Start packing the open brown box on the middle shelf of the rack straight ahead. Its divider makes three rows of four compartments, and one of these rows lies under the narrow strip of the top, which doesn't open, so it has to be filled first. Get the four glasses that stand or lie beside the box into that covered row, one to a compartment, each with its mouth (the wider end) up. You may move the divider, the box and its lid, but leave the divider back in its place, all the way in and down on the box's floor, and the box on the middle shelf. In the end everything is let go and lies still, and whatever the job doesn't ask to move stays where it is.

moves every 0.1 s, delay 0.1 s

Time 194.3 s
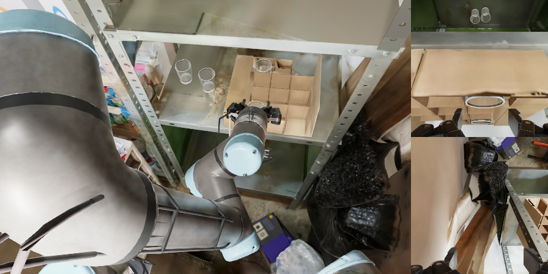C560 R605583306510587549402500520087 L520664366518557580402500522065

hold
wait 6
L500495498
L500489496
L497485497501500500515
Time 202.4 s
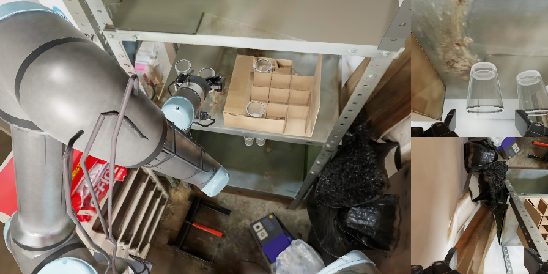C560 R605583306510587549402500520087 L483667401517550585402500520080

L501503504
L501503504
L501503504
L501503504
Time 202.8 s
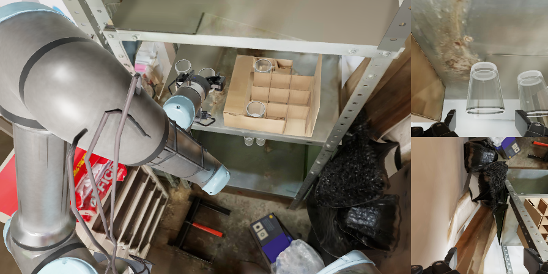C560 R605583306510587549402500520087 L483667402517550585402500520080

L501503504
L501503504
L501503504
L501503504
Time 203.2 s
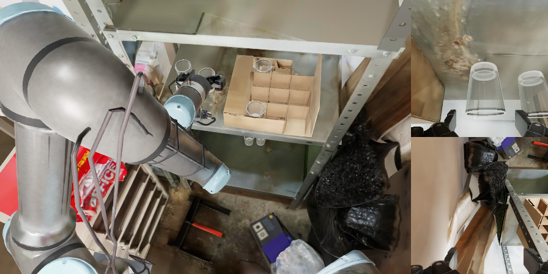C560 R605583306510587549402500520087 L483668403517550585402500520080

L501502504
L501502504
L501502503500500499460
L501502502500500500460
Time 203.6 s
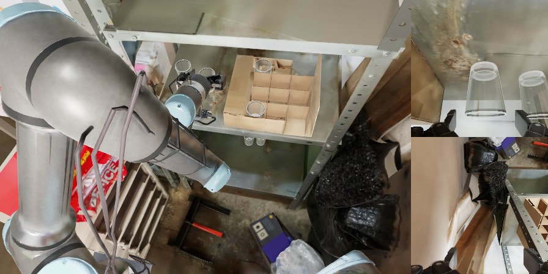C560 R605583306510587549402500520087 L483668404517550585402500520080

L501501501500500500460
hold
L501501500500500500460
L500501500500500500460
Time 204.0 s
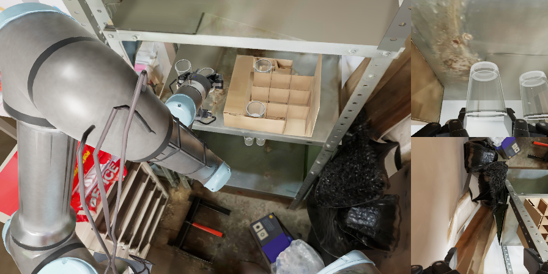C560 R605583306510587549402500520087 L483668404517550585402500520053

L500501500500500500460
L500501500500500500460
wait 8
L501495500
L501489500
L502483500
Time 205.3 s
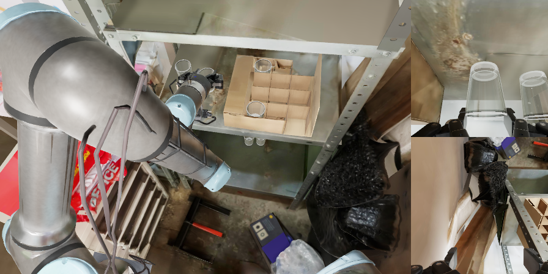C560 R605583306510587549402500520087 L483668404517550585402500520053

L502478500
L505475499
L506475499
L508474499
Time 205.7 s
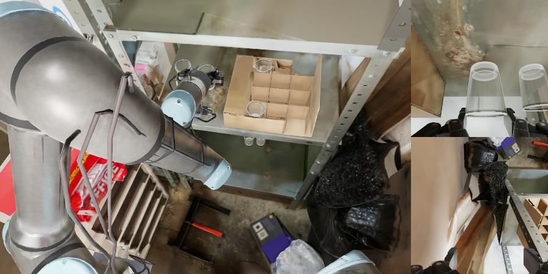C560 R605583306510587549402500520087 L484664404517550585402500520053

L509474499
L510474499
L510474499
L510474499
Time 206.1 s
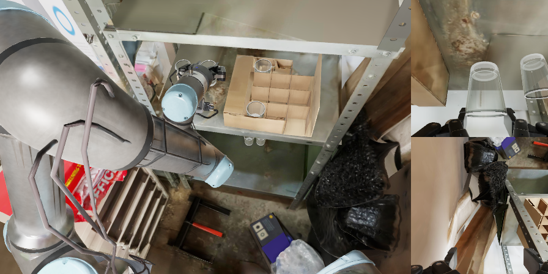C560 R605583306510587549402500520087 L486658404517550585402499520053

L510475499
L512477498
L514478498
L516479497
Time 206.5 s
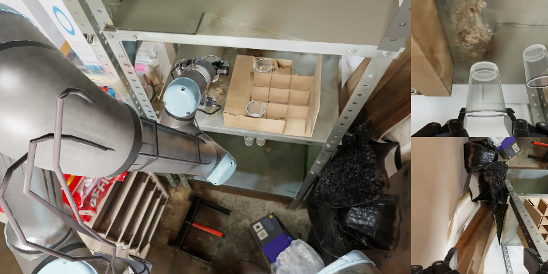C560 R605583306510587549402500520087 L488653404517550585402499520053

L516480497500501499490
L518482496
L520485496
L522486496
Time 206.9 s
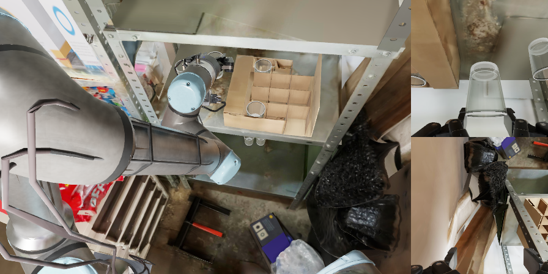C560 R605583306510587549402500520087 L492649403517551584402500520053

L522488495
L523490495
L523492495
L524493495
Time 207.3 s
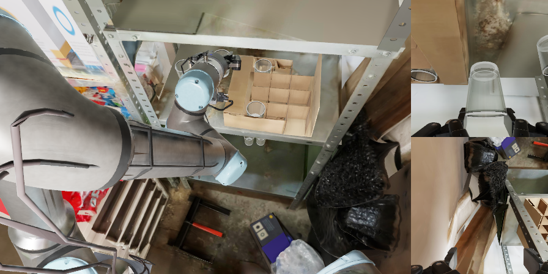C560 R605583306510587549402500520087 L498647402518551584402500521053

L524494494
L525495494
L525496494
L525496494
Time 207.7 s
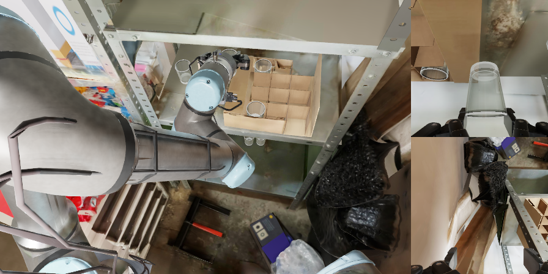C560 R605583306510587549402500520087 L503646400518550584402500521053

L523497495
L523498495
L523499495
L524500494501501500490
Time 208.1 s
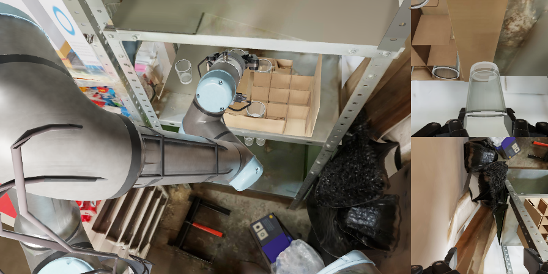C560 R605583306510587549402500520087 L509646399518550584402500521053

L524500494
L523500494
L521500495
L519500495
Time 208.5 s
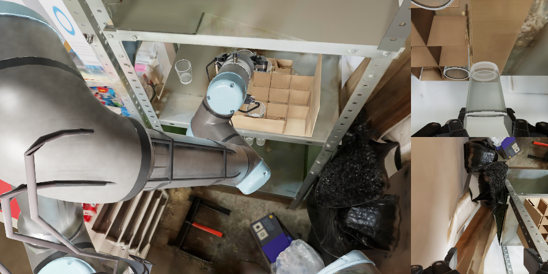C560 R605583306510587549402500520087 L514646398519550585402500521053

L517500496
L516500496
L514500497
L512500497
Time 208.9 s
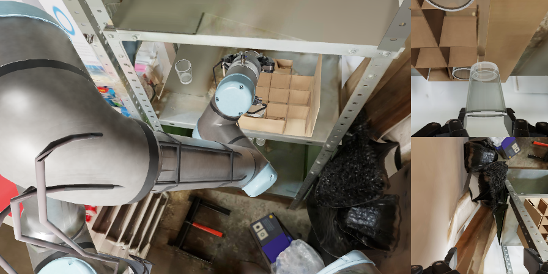C560 R605583306510587549402500520087 L518646397519550585402500522053

L511500497
L510499497
L510499498
L509499498
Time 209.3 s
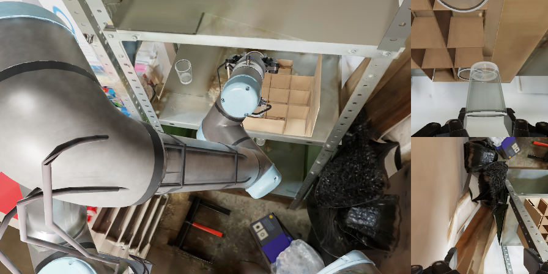C560 R605583306510587549402500520087 L521647396519550585402500522053

L508499498
L508500498
L507500498
L506499499
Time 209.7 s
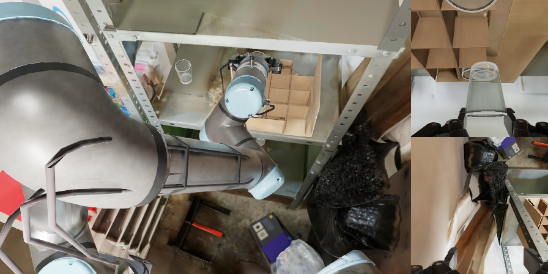C560 R605583306510587549402500520087 L522647396519550585402500522053

L506499499
L505499499
L505499499
L505499499
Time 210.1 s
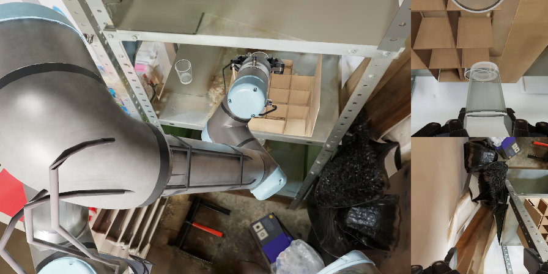C560 R605583306510587549402500520087 L524647396519550585402500522053

L505499499
L505499499
L505499499
L505499499
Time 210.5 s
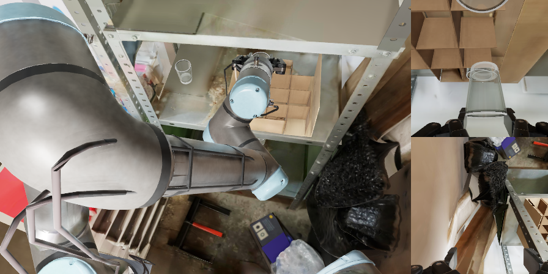C560 R605583306510587549402500520087 L525647395519550585402500522053

L505499499
L504499499
L504499499
L503499499
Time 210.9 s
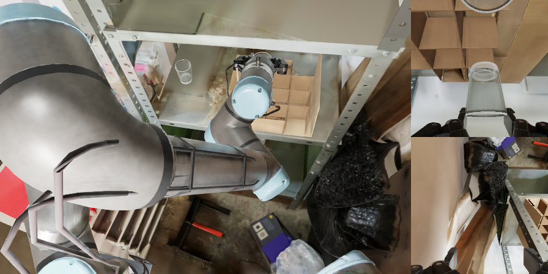C560 R605583306510587549402500520087 L526647395519550585402500522053

L502499499
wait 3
L500505500
L500511500
L500517500
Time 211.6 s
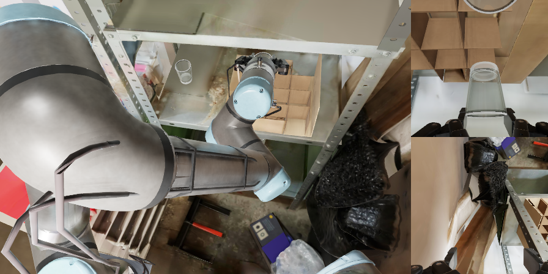C560 R605583306510587549402500520087 L526647395519550585402500522053

L500520500
L499521500
L499520500
L499518500
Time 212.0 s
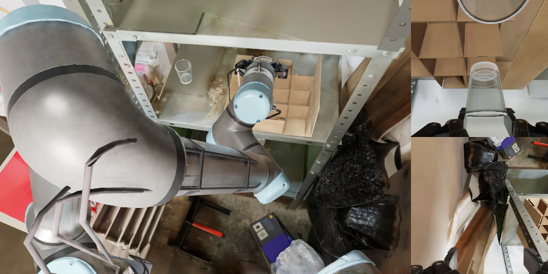C560 R605583306510587549402500520087 L526651395519550585402500522053

L499516500
L499515500
L499514500
L499513500
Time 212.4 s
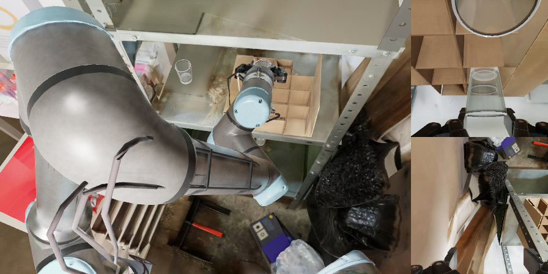C560 R605583306510587549402500520087 L526655395519550585402500522053

L499512500
L499511500
L499510500
L499509500
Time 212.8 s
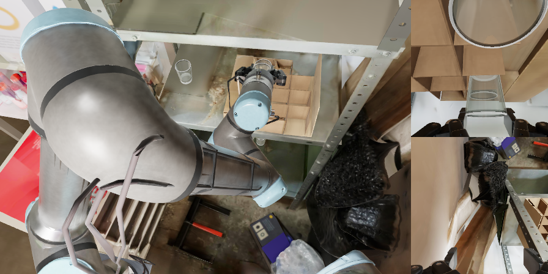C560 R605583306510587549402500520087 L526658395519550585402500522053

L499508500
L499508500
L500507500
L500506500
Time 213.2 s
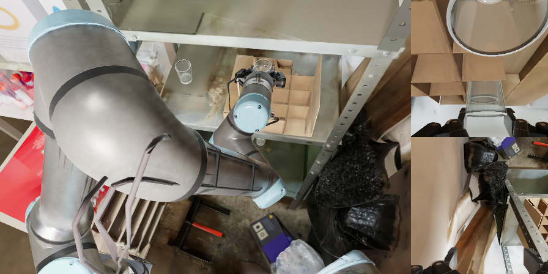C560 R605583306510587549402500520087 L526660395519550585402500522053

L500506500
L500505500
L499505500
L499504500
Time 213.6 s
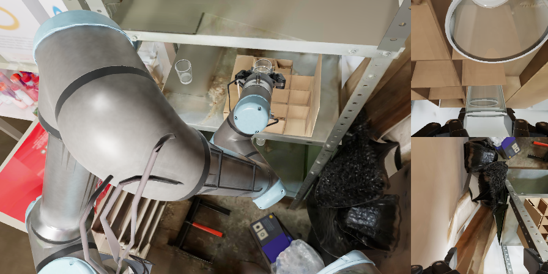C560 R605583306510587549402500520087 L526661395519550585402500522053

L499504500
L499505500
L499505500
L499505500
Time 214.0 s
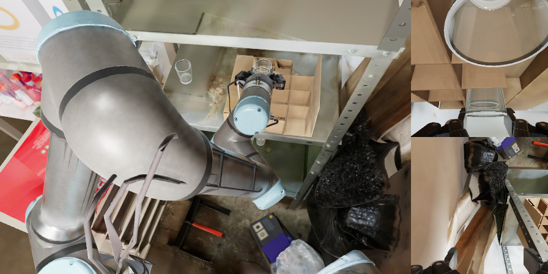C560 R605583306510587549402500520087 L526662395519550585402500522053

L500505500
L500504500
L500503500500501501514
L500502500500501500512
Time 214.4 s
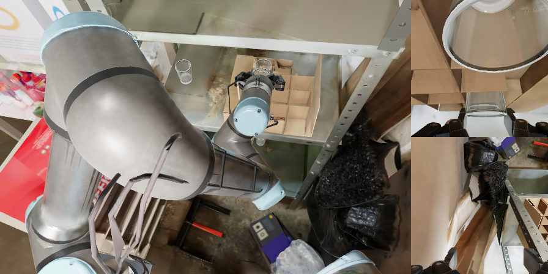C560 R605583306510587549402500520087 L526663395519550585402500522053

L500501500500501500512
L499501500500501500512
L499501501500500500510
L498502501
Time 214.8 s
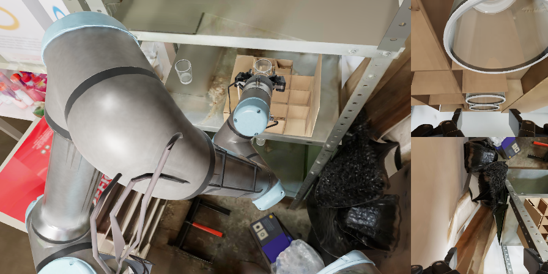C560 R605583306510587549402500520087 L526663395519550585403500522065

L499502501
L499501501
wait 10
L500495497
L499489496
L495485495500500500515
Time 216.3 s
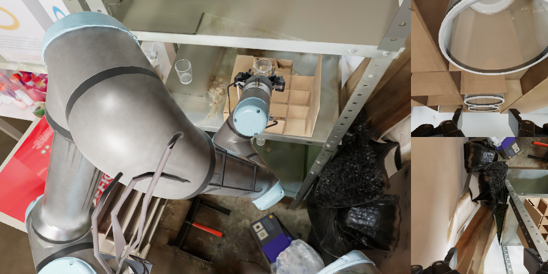C560 R605583306510587549402500520087 L526663395519550585402500522065

L492482495500500500515
L487485497499500500515
L482489499499500500515
L479494501
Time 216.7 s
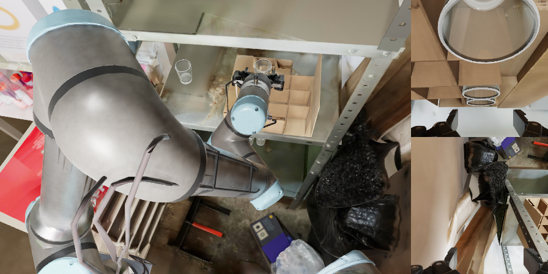C560 R605583306510587549402500520087 L524660394519550584402500522080

L477496502
L476498503
L476498503
L475498504499500500500
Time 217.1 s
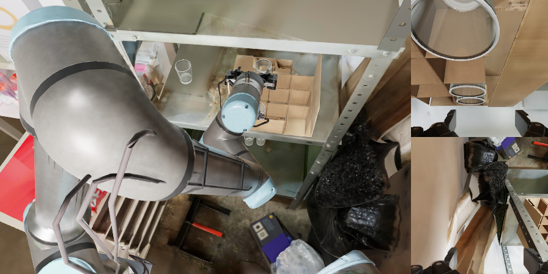C560 R605583306510587549402500520087 L519659394519551584402500522080

L476498504
L476498504
L476498504
L476499504
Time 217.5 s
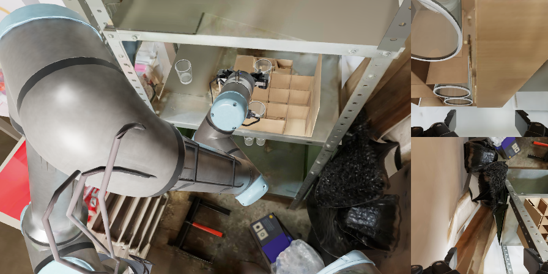C560 R605583306510587549402500520087 L513660395519552584402500522080

L476499504499500500500
L476499504
L476499504
L475499503
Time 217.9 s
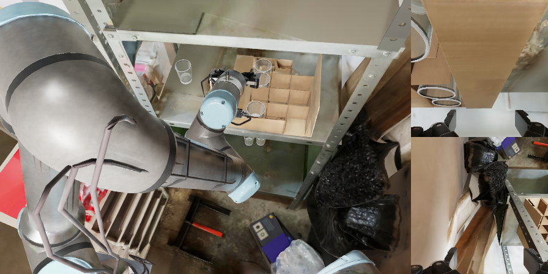C560 R605583306510587549402500520087 L508660396518552583402499522080

L476498503
L476498503499499500500
L476498504
L476499504
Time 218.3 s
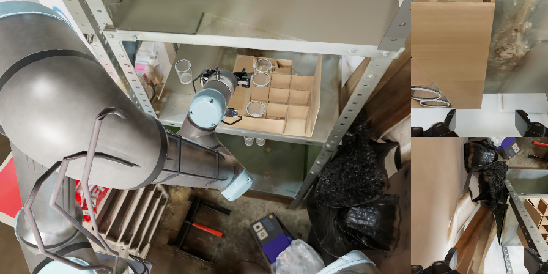C560 R605583306510587549402500520087 L501660397518553583402500522080

L476499504
L476499504
L476499504499500500500
L475499504
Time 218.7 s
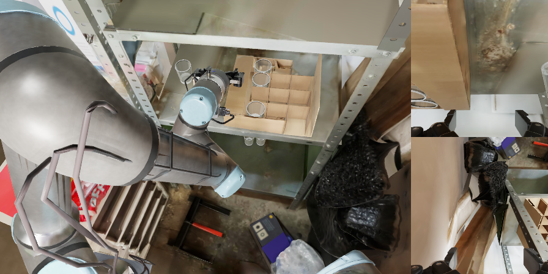C560 R605583306510587549402500520087 L495660398517554583402499521080

L476499504
L476499503
L476499503
L476499503499500500500
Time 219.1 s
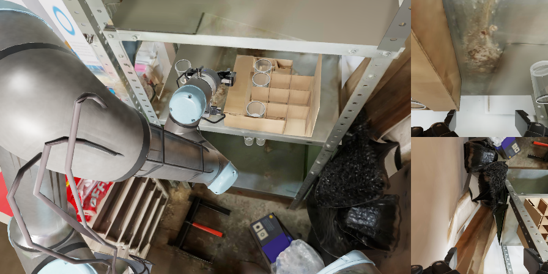C560 R605583306510587549402500520087 L489660399517554582402499521080

L476498504
L476498504
L476498504
L476499504
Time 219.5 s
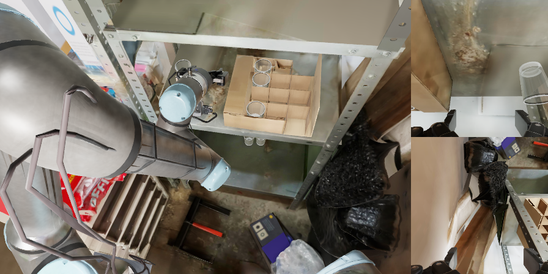C560 R605583306510587549402500520087 L484661400517555582402499521080

L476499504499500500500
L476499504
L476499504
L476499504
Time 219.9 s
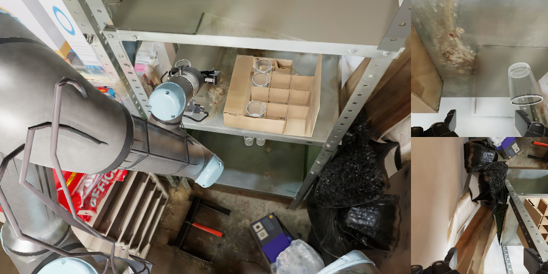C560 R605583306510587549402500520087 L478661401517556581402500521080

L477499503
L478499503499499500500
L479498503
L481498503
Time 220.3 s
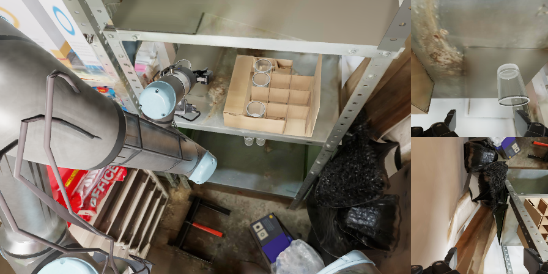C560 R605583306510587549402500520087 L472661402517556581402500521080

L483499502
L484499502
L486499502
L488498502
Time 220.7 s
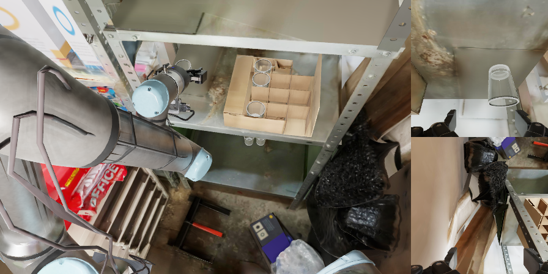C560 R605583306510587549402500520087 L468661403516557581402500520080

L489498502
L490498501
L491498501
L492498501
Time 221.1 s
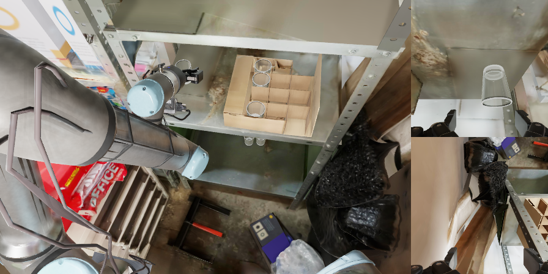C560 R605583306510587549402500520087 L466661403516557581402500520080

L492498501
L493498501
L494498501
L494499501
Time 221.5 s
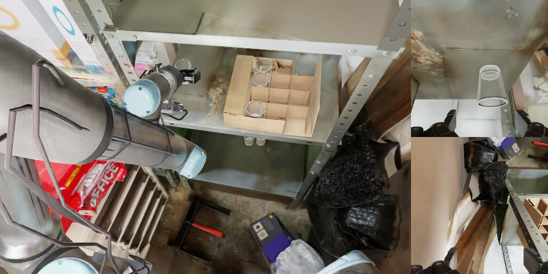C560 R605583306510587549402500520087 L464661403516557581402500520080

L495499501499500500500
L495499500
L495499500
L496498500
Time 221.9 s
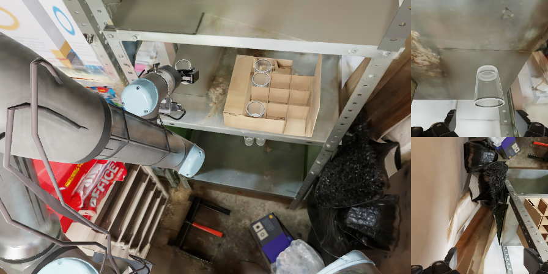C560 R605583306510587549402500520087 L463661403516558580402500520080

L496498501
L496498501
L496498501
L496498501
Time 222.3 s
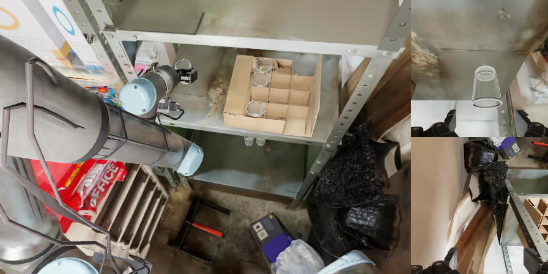C560 R605583306510587549402500520087 L462661404516558580402500520080

L496498501
L496498501
L497498500
L498498500
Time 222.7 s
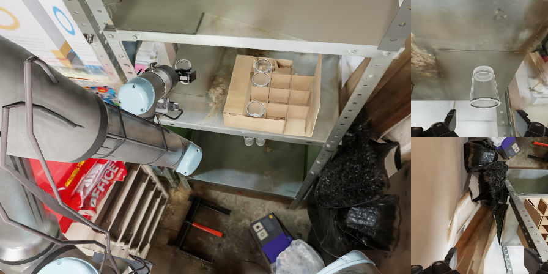C560 R605583306510587549402500520087 L461661404516558580402500520080

L499498500
L499498500
L500498500
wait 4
L501502504
L502505509
L503508513
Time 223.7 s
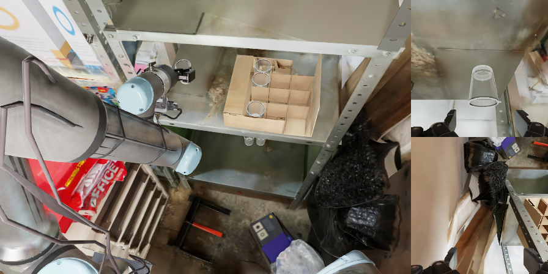C560 R605583306510587549402500520087 L460661404516558580402500520080

L504510515
L504511515
L503510514
L503510513
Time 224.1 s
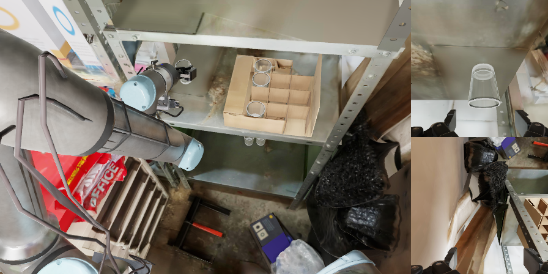C560 R605583306510587549402500520087 L461663408516558580402500520080

L503509512
L502508510
L502507509
L502507508
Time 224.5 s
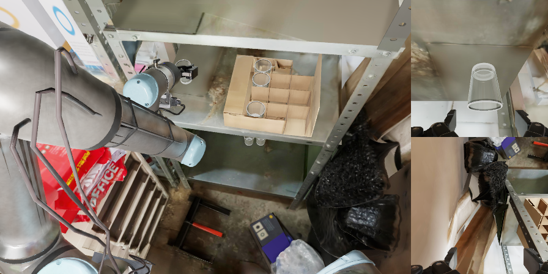C560 R605583306510587549402500520087 L462665410516558580402500520080

L502507507
L501507507
L501506506
L501506506
